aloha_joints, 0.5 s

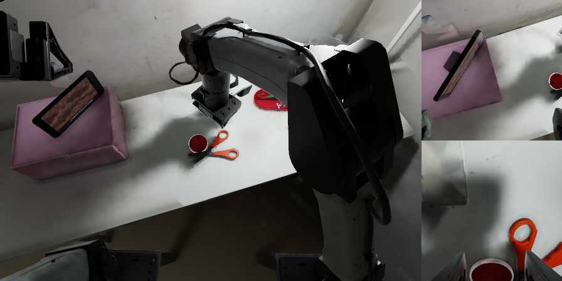R joints 34 127 102 -66 0 76, 352 8 53, -1 0 -100, -67 -75 1, 46. L joints 13 77 99 -84 7 10, 276 272 324, 49 0 -87, 1 -100 1, 98. Camera 48 5 569, 42 3 -91, 2 -100 -2
[0.228, 1.337, 1.720, -1.458, 0.115, 0.180, 1.00, 0.588, 2.222, 1.788, -1.151, -0.006, 1.319, 0.47]

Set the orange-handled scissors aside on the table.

[0.228, 1.337, 1.720, -1.458, 0.115, 0.180, 1.00, 0.579, 2.111, 1.533, -1.004, -0.005, 1.302, 0.47]
